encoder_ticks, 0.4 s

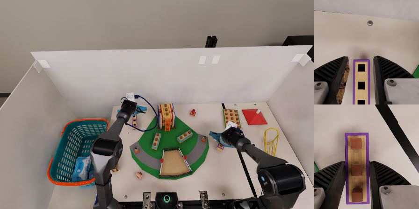R joints 8 90 -48 -25 39 60, 323 -297 45, 31 -22 -93, -54 -84 2, 31. L joints -12 118 -95 13 43 -24, 523 218 84, 50 5 -86, 10 -99 0, 33. Camera -80 70 905, 63 0 -78, -2 -100 -1
2138,3072,1506,1765,2489,2731,31,1910,3394,970,2196,2536,1769,33

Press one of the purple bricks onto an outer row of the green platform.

2069,3166,1298,1854,2568,2529,0,1910,3394,970,2196,2536,1769,34
